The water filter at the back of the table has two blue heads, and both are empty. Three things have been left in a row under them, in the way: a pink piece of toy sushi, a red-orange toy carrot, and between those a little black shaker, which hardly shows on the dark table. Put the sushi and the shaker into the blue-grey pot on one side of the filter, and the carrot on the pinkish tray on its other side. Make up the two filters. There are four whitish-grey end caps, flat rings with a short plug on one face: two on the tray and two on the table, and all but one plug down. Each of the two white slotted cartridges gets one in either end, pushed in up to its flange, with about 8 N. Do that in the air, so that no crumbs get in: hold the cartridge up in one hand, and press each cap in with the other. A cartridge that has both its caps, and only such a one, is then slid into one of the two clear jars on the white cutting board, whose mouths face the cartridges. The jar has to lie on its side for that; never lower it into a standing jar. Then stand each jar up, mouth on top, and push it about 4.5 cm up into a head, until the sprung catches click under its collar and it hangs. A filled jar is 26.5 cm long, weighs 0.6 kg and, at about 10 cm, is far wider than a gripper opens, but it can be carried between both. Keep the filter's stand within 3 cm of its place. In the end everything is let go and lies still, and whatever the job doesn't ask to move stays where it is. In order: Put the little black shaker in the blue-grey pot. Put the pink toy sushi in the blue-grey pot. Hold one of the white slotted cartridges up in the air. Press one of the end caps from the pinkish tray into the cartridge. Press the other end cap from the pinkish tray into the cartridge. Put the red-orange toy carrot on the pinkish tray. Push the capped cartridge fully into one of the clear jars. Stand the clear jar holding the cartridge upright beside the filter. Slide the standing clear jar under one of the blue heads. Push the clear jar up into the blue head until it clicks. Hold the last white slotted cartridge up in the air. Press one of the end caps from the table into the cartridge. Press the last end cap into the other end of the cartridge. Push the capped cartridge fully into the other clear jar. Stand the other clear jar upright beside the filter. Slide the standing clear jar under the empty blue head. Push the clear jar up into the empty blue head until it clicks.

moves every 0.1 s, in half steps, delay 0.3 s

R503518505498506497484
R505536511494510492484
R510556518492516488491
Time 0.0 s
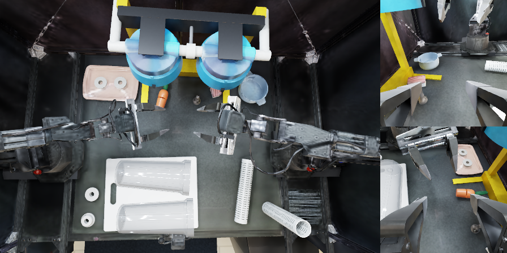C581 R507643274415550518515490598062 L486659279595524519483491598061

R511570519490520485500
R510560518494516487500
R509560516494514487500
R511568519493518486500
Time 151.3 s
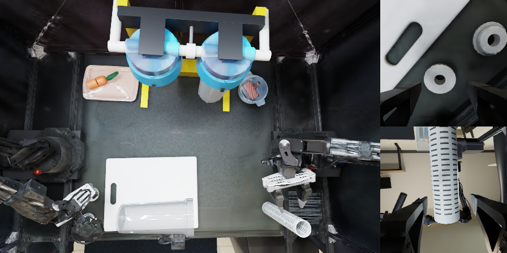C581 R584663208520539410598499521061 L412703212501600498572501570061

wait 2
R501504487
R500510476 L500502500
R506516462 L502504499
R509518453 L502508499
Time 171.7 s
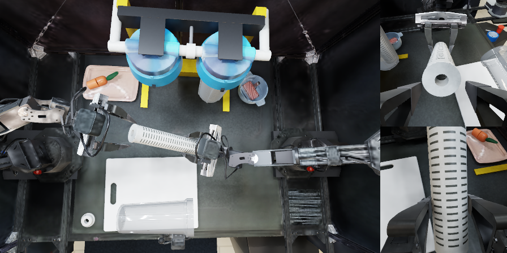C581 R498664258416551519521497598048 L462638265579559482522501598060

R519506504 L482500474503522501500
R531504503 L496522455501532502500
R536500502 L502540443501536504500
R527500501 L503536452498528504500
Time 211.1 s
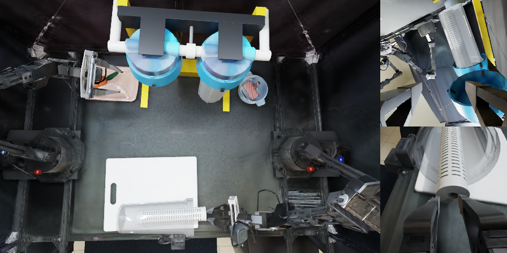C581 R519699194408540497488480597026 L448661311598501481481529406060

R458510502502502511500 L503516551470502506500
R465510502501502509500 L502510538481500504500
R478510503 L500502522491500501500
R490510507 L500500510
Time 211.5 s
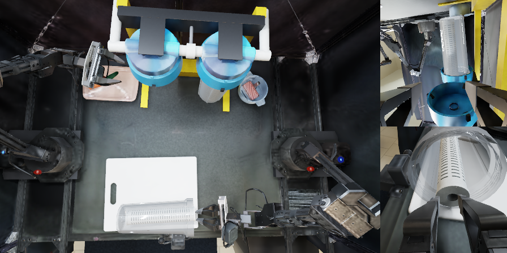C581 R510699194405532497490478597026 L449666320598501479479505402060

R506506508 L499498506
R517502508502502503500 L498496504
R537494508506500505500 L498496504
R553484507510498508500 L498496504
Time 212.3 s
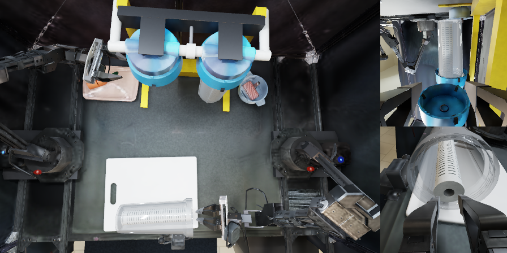C581 R513696194403526498490472595034 L449666323598500479479501402060

R505482504543490509500
R504480502543490509500
R503482505543492509500
R502480503543492509500
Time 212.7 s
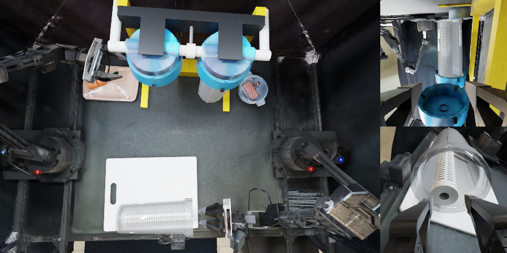C581 R514692195402522498486447584045 L449666323598500479479500402060

R504482502542492508500
R506480501542492508500
R504480502542492508500
R503480501543492509500
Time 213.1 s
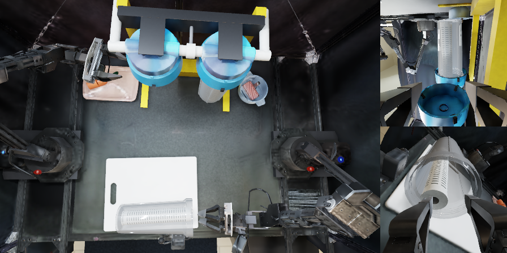C581 R513689195402517498486426566045 L449666323598500479479501402060

R503482501543492509500
R502482503543494509500
R503482505542494508500
R502480503543496509500
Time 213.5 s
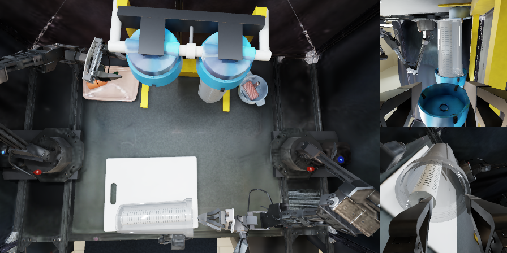C581 R513685195401513497487410542045 L449666323598500479479501402060

R502482506543496509500
R502482506543496509500
R486488505531498506500
R475494505519500504500
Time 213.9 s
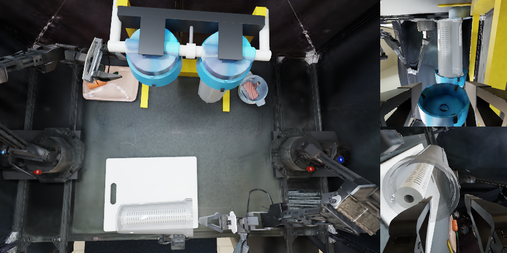C581 R512681195400509497491402516045 L449666323598500479479501402060

R473500506509500503500
R475502505
R477508501
R478514500
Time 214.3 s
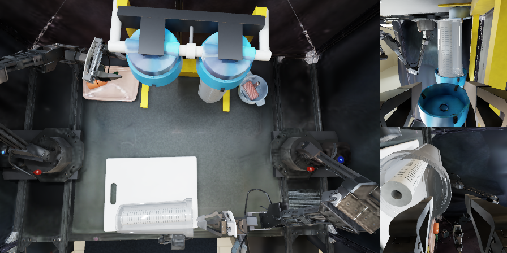C581 R510678196400506496493400501045 L449666323598500479479501402060

R481516501
R485514503
R485514503
R484516501
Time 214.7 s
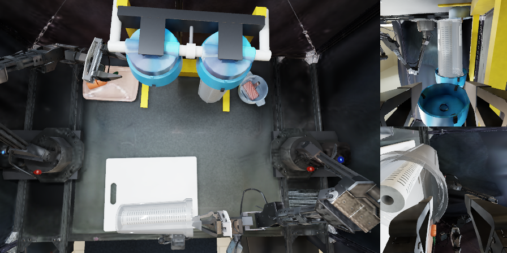C581 R506678195400506496494400501045 L449666323598500479479501402060

R485514503
R491514504
R495514503
R497514502
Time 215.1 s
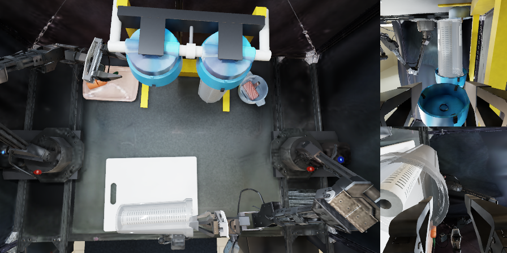C581 R504678195400506496494400501045 L449666323598500479479501402060

R497512502
R498508501
R499506503
hold
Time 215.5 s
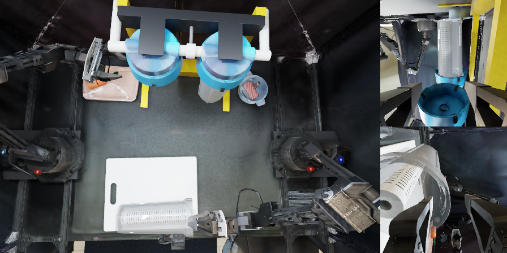C581 R503679195400506496494400500045 L449666323598500479479501402060

hold
hold
hold
R499500498500502500460
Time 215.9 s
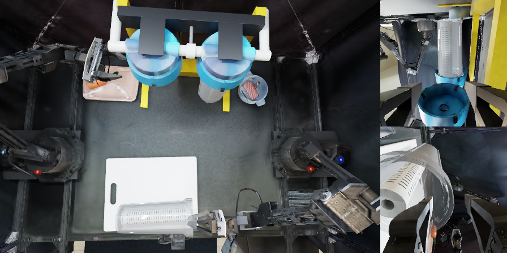C581 R503679196400506496494400500045 L449666323598500479479501402060

R498500497500500500460
R497502495500500500469
R497500495500500500489
R498504497499500498493
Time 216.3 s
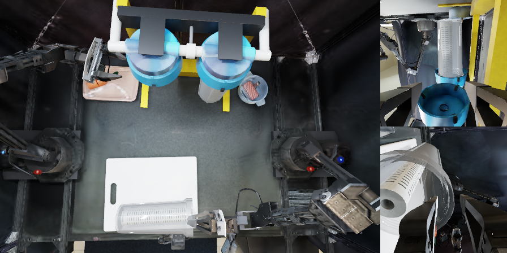C581 R503679196400506497494400500012 L449666323598500479479501402060

R499504498501500497493
R501504497501500497493
R501504497
R493490497500500493493
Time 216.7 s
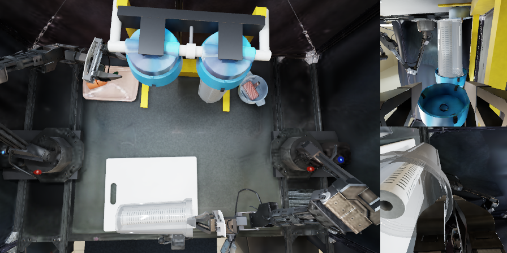C581 R502679195400506497494400501008 L449666323598500479479501402060

R486478497501498487493
R467448498499498474493
R451422502498502465493
R437406507496504462493
R434406506494504460493
R432416508492504464494
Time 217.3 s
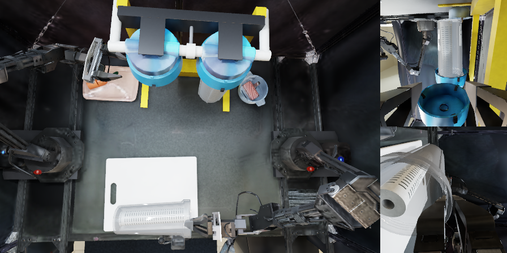C581 R498674194402521497479402496007 L449666323598500479479501402060

R435424508489506466494
R435434508488506469494
R437438507487506470494
R430442504489506466494
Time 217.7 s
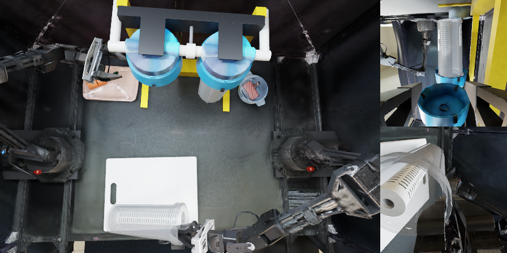C581 R488662194410544498456410493007 L449666323598500479479501402060

R423444502491506465494
R440444500492506467494
R458448502491506470494
R490442500494506473494
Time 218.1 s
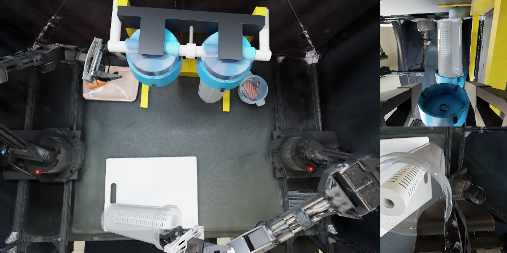C581 R476653194421562499438422494007 L449666323598500479479501402060

R514432495494506477494
R538424496495506482494
R552416498495504486494
R561418514496504491494
